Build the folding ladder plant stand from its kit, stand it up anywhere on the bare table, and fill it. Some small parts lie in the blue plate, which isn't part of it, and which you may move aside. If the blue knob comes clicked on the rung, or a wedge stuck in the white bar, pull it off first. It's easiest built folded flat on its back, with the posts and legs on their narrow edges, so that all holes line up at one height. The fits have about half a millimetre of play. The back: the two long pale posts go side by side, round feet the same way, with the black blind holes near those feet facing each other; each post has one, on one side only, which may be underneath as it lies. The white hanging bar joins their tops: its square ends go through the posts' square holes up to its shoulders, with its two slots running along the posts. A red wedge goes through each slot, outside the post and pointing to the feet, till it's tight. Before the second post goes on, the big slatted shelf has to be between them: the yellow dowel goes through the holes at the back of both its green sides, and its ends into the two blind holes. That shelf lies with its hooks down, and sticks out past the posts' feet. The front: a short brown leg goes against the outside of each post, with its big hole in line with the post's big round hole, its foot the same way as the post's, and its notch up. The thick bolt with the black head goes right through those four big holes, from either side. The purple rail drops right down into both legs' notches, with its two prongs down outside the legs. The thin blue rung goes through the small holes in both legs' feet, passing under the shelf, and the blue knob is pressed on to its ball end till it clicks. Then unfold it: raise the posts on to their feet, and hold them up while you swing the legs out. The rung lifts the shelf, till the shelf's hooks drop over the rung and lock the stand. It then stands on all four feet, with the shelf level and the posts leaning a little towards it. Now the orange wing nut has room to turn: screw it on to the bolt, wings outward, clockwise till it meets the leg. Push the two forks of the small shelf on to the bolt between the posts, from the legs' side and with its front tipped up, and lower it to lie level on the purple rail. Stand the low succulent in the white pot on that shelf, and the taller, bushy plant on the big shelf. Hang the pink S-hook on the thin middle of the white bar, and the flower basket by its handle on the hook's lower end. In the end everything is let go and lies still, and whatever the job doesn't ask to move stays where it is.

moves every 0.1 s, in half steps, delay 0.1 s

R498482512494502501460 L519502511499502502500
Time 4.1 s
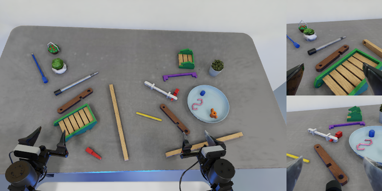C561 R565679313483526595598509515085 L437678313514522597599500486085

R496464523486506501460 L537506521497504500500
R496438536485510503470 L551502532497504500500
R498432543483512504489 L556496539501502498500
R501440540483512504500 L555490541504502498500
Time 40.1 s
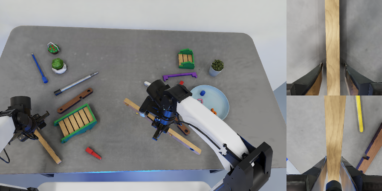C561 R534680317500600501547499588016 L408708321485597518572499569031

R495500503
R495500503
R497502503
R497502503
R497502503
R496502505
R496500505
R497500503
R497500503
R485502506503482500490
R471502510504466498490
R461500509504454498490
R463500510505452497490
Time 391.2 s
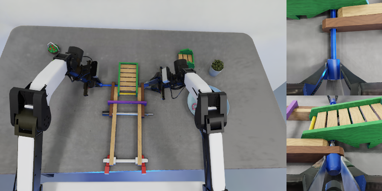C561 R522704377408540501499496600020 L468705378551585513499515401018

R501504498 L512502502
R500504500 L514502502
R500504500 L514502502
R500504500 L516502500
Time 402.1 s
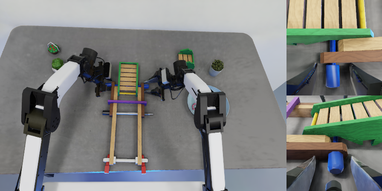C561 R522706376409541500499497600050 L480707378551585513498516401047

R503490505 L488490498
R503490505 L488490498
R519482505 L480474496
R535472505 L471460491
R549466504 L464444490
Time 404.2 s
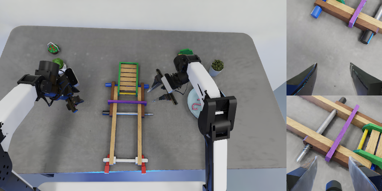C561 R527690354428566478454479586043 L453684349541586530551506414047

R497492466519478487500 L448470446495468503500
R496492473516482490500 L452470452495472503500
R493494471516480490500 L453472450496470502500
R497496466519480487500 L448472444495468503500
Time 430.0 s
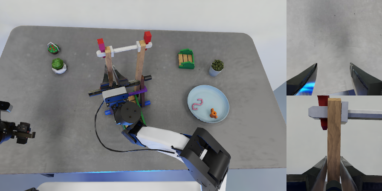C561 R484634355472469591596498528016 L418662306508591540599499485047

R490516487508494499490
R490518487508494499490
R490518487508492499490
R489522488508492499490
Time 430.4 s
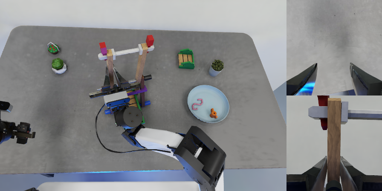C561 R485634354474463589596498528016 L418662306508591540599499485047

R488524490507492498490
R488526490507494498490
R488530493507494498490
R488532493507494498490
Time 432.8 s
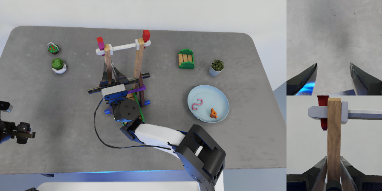C561 R483635358472470591596498529016 L418662306508591540599499485047

R487530497491496492490
R487530497494496492490
R487530497494496492490
R487528497492494494490
R487528497492494494490
R487530497492494494490
R487530497494496492490
R487528497494496492490
R493524496500496497490
R497520495504498501490
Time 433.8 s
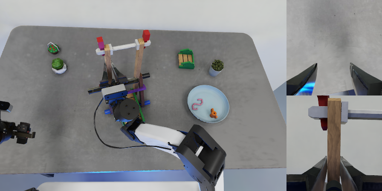C561 R483635358472470591596498529016 L418662306508591540599499485047

R499516494507498504490
R501514496507498504490
R498516496509498502490
R494518498509496502490
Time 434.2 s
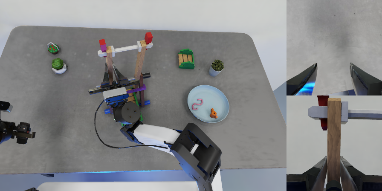C561 R484635358475463590596499527016 L418662306508591540599499485047

R490520497507496501490
R488520498507494501490
R488522498506494499490
R486524498506492499490
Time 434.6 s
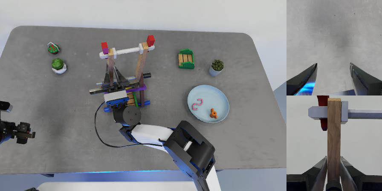C561 R485635358477457587597500525016 L418662306508591540599499485047

R486524498507492498490
R486524498507492498490
R484526500507492498490
R482528503505492497490
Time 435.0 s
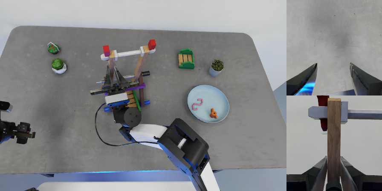C561 R485637358479451584597502525016 L418662306508591540599499485047

R480526499502492494490
R481520497499492494490
R482516500495492493490
R479516503492492494490
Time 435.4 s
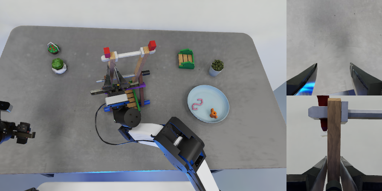C561 R485638358479448583597501525016 L418662306508591540599499485047

R478516508489490491490
R479514509488492493490
R482514506491492492490
R483516502492492494490
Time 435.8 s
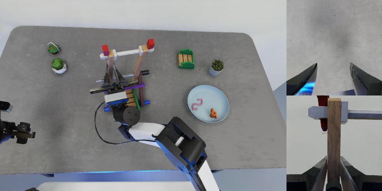C561 R484638360478451584597501526016 L418662306508591540599499485047

R486514498495492493490
R486514498495492493490
R484514497497494495490
R484514497497494495490
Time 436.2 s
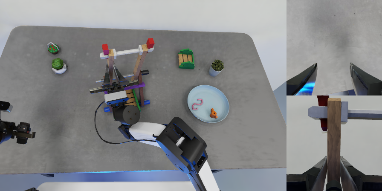C561 R484638360478452585597501526016 L418662306508591540599499485047

R484514497497494495490
R484514497497492495490
R484514497497492495490
R484514497497492495490
R484514497497492495490
R484514497497492495490
R487514497497494495490
R487514497497494495490
R482516500495494493490
R477518502495494491490
R475520505495494491490
R475522505495494491490
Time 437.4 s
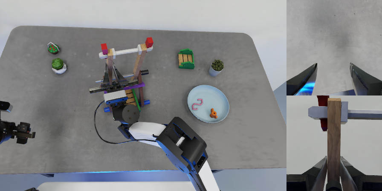C561 R483638361477453585597500526016 L418662306508591540599499485047

R476522504496494492490
R476522501496494492490
R479520500496494492490
R482520500496494492490
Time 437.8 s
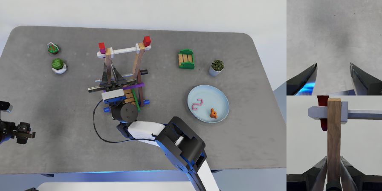C561 R482639362476454586597499526016 L418662306508591540599499485047

R483520499495494493490
R483520499495494493490
R483520499495494493490
R484520497495494493490
R484520497495494493490
R484520497495494493490
R484520497496494492490
R484520497496494492490
R484520497495494493490
R484520497497494495490
R484520497497494495490
R484520497495494493535
R484520497495494493535
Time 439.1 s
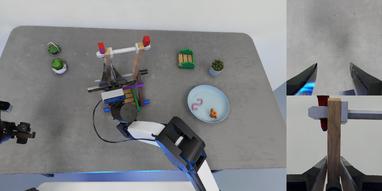C561 R482639362476454585596499526019 L418662306508591540599499485047

R484522500495494493528
R489526504494498492509
R491526505494498492500
R491528505492498494500
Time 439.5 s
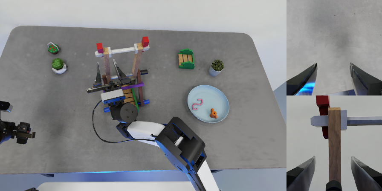C561 R481637361475452584596499528049 L418662306508591540599499485047

R491530505492498494500
R496534486491498492500
R501536467492498491500
R506536453491500492500
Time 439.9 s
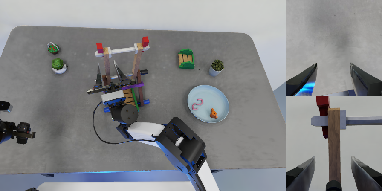C561 R481638359474453584596498529050 L418662306508591540599499485047

R511532452492500494500
R533544467479500488500
R553552484469500484500
R564558499460500482500
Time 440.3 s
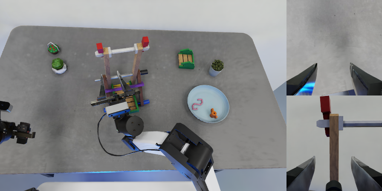C561 R486640350472457586595497530050 L418662306508591540599499485047

R564568504454500480500
R546562504463498482500
R547566503463498482500
R554570498459496481500
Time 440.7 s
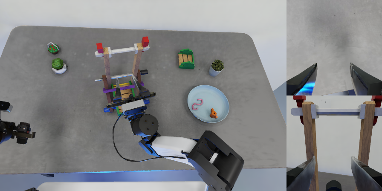C561 R498645350471476592596496529050 L418662306508591540599499485047

R548560499463498485500
R547564497462498484500
R556572495459496481500
R551564495463498485500
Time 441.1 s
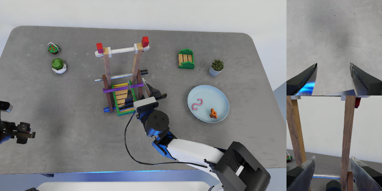C561 R508649349469495595595495531050 L418662306508591540599499485047

R550566493462498484500
R557570491456496481500
R552562491462498484500
R554568488460498485500
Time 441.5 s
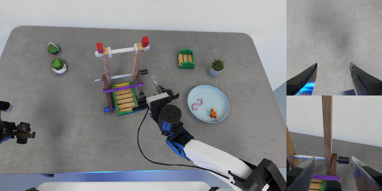C561 R519654349469514594594494532050 L418662306508591540599499485047

R561568486458498485500
R554558488463498488500
R554560485460498485500
R563562485458498485500
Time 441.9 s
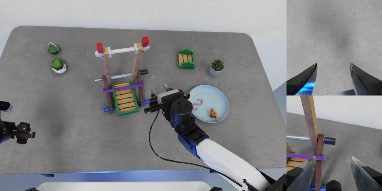C561 R529660349470533590594494534050 L418662306508591540599499485047

R555556484463498485500
R554558482462498486500
R562558482458496485500
R557552482463498488500
